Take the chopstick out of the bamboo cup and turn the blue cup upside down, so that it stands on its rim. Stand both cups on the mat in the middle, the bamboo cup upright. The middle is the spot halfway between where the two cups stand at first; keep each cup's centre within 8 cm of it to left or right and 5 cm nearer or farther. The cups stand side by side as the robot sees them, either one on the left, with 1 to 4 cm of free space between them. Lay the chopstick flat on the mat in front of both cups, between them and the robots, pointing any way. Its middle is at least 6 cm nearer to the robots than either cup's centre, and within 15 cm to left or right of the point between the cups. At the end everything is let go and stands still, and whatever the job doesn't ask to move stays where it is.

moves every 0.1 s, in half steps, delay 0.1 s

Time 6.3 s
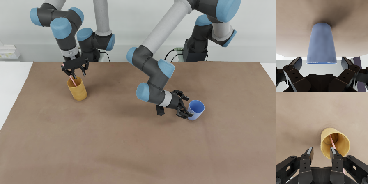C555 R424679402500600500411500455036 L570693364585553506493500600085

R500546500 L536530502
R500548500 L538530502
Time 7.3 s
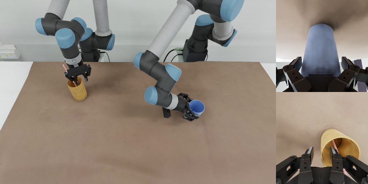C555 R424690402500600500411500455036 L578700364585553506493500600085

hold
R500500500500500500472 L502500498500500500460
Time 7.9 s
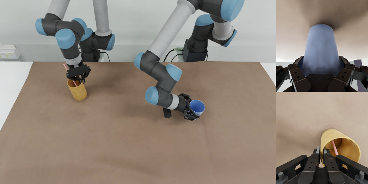C555 R424691402500600500411500455006 L579700364584553506493500600072

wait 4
R502490500 L496490500500500502490
R504478500 L494480502500500506490
R506470498 L490472502498500522490
R508462498 L488466502498500538490
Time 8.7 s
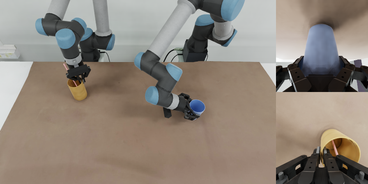C555 R425690402500600500411500455006 L579699364584554506493500600072

R508460496 L488468502496500552490
R508460496 L488468502496500562490
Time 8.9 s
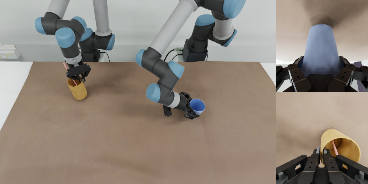C555 R425689402500600500411500455006 L578697365580559506493500600072

R508462496 L490472500496500566490
R506466498 L490476500496500568490
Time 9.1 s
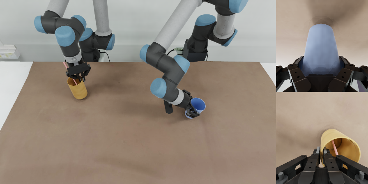C555 R426687401500600500411500455006 L577696365572569506492500600072

R504474498 L492482500496502552490
R502480498 L496488500496502536490
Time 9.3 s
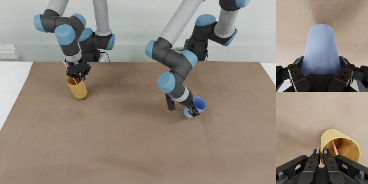C555 R426685401500600500411500455006 L577694365562578505492499600072

R502486498 L498494500498502520490
R502488498 L500496500498500510490
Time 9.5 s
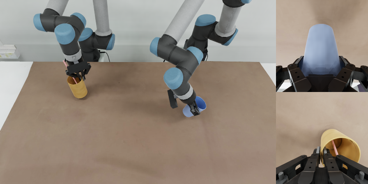C555 R426684401500600500411500455006 L576693365555584504493500600072

R500490498
R500492498
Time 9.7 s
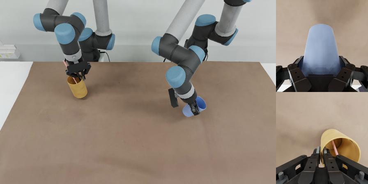C555 R426684401500600500411500455006 L576693365553585504493500600072

R500492500
R500494500
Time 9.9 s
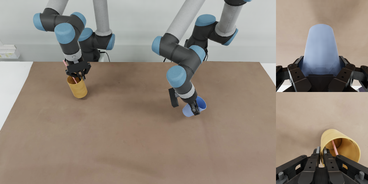C555 R426683401500600500411500455006 L576693365552585504493500600072

hold
hold
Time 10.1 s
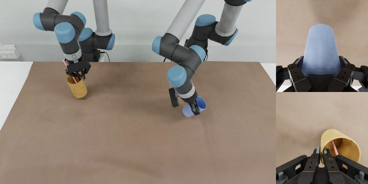C555 R426683401500600500411500455006 L576693365552585504493500600072

hold
hold
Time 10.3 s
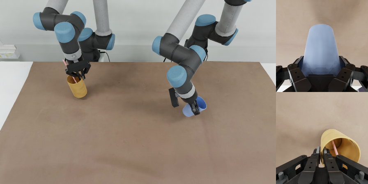C555 R426683401500600500411500455006 L576693365552585504493500600072

hold
R522500488502490500494
R580498462502466500494
R664498433502432500494
R758502415500400500494
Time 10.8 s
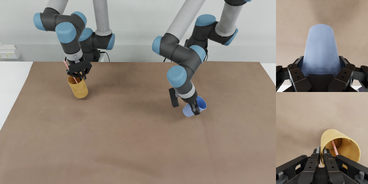C555 R430682400500600500413500451006 L576693365552585504493500600072

R728504429500412500494
R778512439500400500494
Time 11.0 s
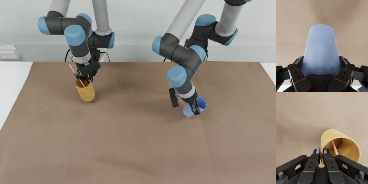C555 R442682394500600500423500436006 L576693365552585504493500600072

R710514463500426500494
R728520477500424500494
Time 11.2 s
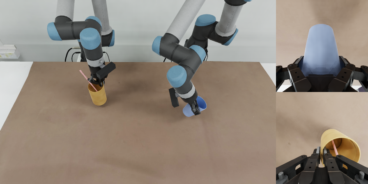C555 R458682390500600500438500422006 L576693365552585504493500600072

R700520489500434500494
R650518495500452500494
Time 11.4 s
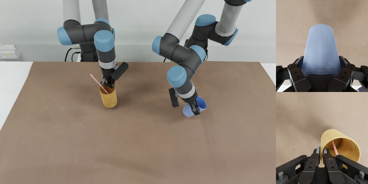C555 R471683389500600500450500413006 L576693365552585504493500600072

R600514498500468500494
R556510500500482500494
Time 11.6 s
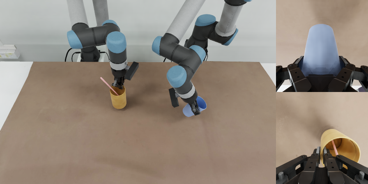C555 R481684389500600500461500408006 L576693365552585504493500600072

R528506500500492500494
R512506498
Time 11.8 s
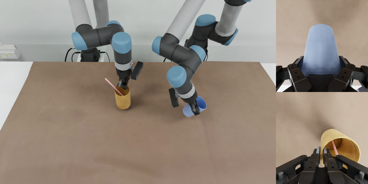C555 R485684389500600500465500406006 L576693365552585504493500600072

R506504498
R502504498
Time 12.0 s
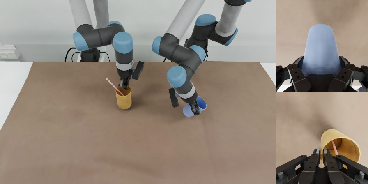C555 R486684389500600500466500406006 L576693365552585504493500600072

hold
hold
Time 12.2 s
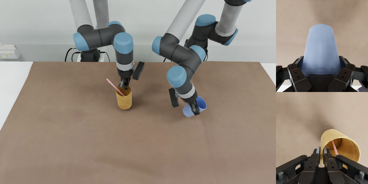C555 R487685389500600500466500406006 L576693365552585504493500600072

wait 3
R498510500 L500508498500500514490
R498520500 L502514498498500526490
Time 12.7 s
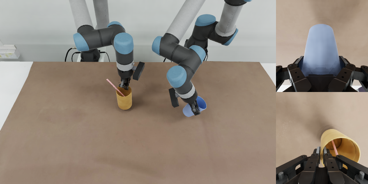C555 R487685388500600500466500406006 L576693365552585504493500600072

R498526500 L508522496498500542490
R498530500 L514524496496500552490
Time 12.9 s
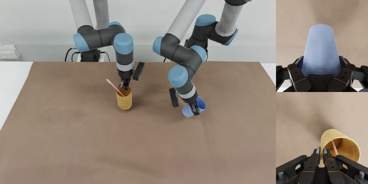C555 R487686388500600500466500406006 L576694365548588504493500600072

R498528500 L520528494496500558490
R498526500 L522530494496500562490
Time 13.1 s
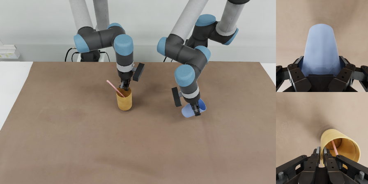C555 R487687388500600500466500406006 L576696364539592503493500600072

R498520500 L524532494494500564490
R498514500 L524532494494500564490
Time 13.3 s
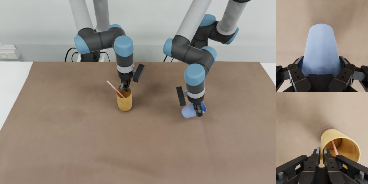C555 R487689388500600500466500406006 L577698364527596503493499600072

R498510502500500500530 L524532494494500564490
R498506502500500500530 L524532494494500564490
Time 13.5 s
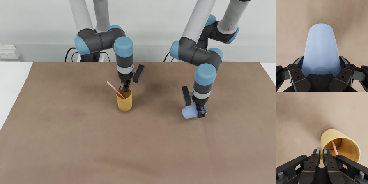C555 R487689388500600500466500406006 L579700364514599502493499600072

R498504502500500500530 L524532494494500564490
R498502502500500500530 L524534494494500564490
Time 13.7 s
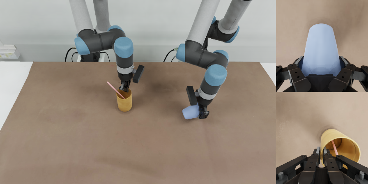C555 R487690388500600500466500406009 L580702363500600500493500600072

R498490500500500500524 L524536494496500564490
R498476500500500500510 L524538494496500562490
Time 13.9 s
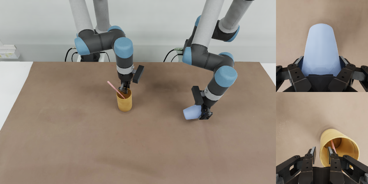C555 R486690388500600500466500406031 L581704363487599499493500600072

R500466500 L522534496496500556490
R500456500 L518532498496500552490
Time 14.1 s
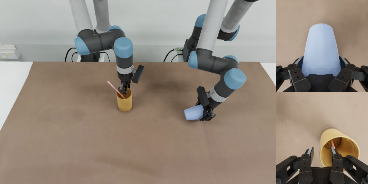C555 R486690388500600500466500406036 L582706362474597498493500600072

R500450500 L516528498498498540490
R500448500 L512526500498498528490
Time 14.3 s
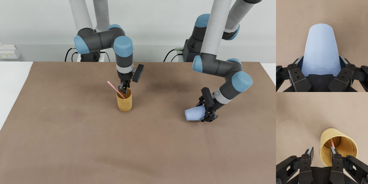C555 R486688388500600500466500406036 L583708362463593498493500600072

R498446498500498502500 L510520502500498518490
R496446496500496504500 L508514502500500510490
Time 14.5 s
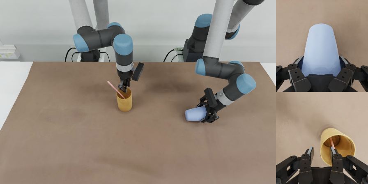C555 R486685388500600500466500406036 L583710362457590497493500600072

R490448494502494510500 L506510502500500504514
R486448494504492514500 L506506502500500502513
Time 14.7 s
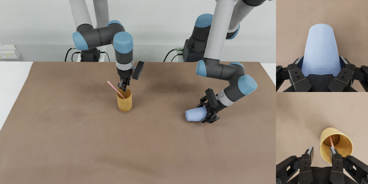C555 R486683388499600500467500406036 L583710362455589497493500600072

R482452492504490516512 L506504502500500500513
R480456490504488518512 L506504502500500500513
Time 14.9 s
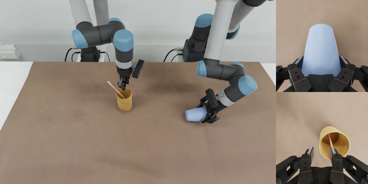C555 R485680388497600501468500405036 L583711362454589497493500600072

R476460488504488520512 L504504502502498490513
R474462486504488520512 L500504502502498480500
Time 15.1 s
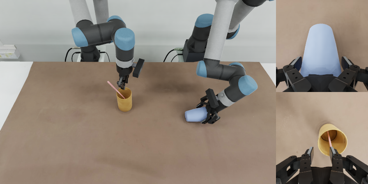C555 R484677387493600502470500405039 L584711362454589497493500600085

R470464486506488522506 L498504502502498468500
R470466486506488520500 L494502500504500458500
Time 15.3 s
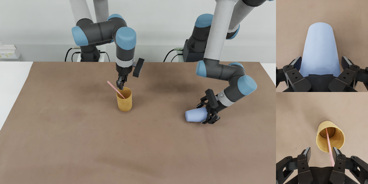C555 R482675386489599502472499404048 L584712362457590497493500600085

R476474488504490516500 L492498498502500464500
R478476488504490516500 L492496498502500462500
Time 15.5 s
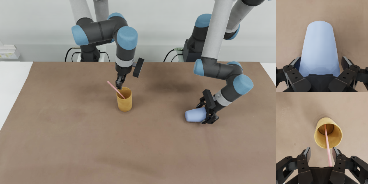C555 R480673386485599503475499403048 L584712362465594498492499600085

R480478490504490514500 L492494498502500462500
R482480490504492514500 L492494498502500466500
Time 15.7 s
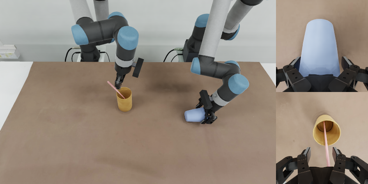C555 R478672385482598504477499403048 L584713362472596499492499600085

R482480490504492514500 L490494496502500464500
R482480490502492512500 L490494496500500466500
